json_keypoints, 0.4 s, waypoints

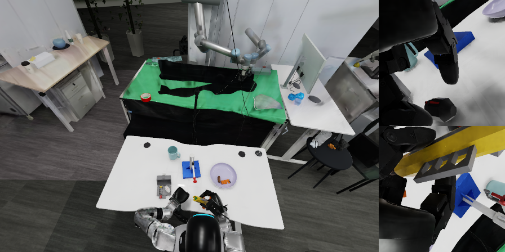R 219 -22 149, 3 91 -42, 99 2 11, 27, tips -9 67 131, -8 103 129, -48 45 62. L 252 103 44, 25 20 -95, -62 79 0, 42, tips 4 -62 133, 4 -110 132, -40 -46 63. Camera -86 56 1163, 66 2 -75, 5 -100 2
{"right": {"points": [215.4, -130.7, 200.0, 195.9, -22.5, 146.7, 242.2, -21.6, 151.9], "thumb": [-9.5, 66.8, 131.2], "index": [-8.0, 103.3, 128.9], "middle": [-47.7, 45.5, 62.4]}, "left": {"points": [221.3, 78.6, 157.1, 232.6, 127.2, 43.6, 270.8, 78.5, 43.5], "thumb": [4.3, -61.9, 132.6], "index": [4.2, -110.1, 131.7], "middle": [-40.1, -46.3, 63.0]}}

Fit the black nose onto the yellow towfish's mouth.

{"right": {"points": [215.6, -130.9, 200.0, 209.3, -22.4, 148.2, 229.2, -22.0, 150.4], "thumb": [-9.5, 67.0, 131.0], "index": [-8.1, 103.6, 129.0]}, "left": {"points": [233.5, 86.2, 127.8, 239.5, 141.5, 16.2, 287.6, 93.2, 15.6], "index": [4.4, -109.2, 131.5]}}
